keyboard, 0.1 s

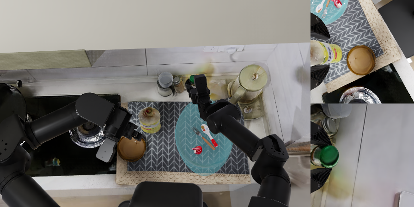R 166 1236 626, -10 55 83, 98 -9 17, 42. L -113 1080 316, 11 99 13, -89 4 45, 51. Camera 1381, -2 92 38, 100 2 0

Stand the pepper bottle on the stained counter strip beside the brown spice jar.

R> f7 x42
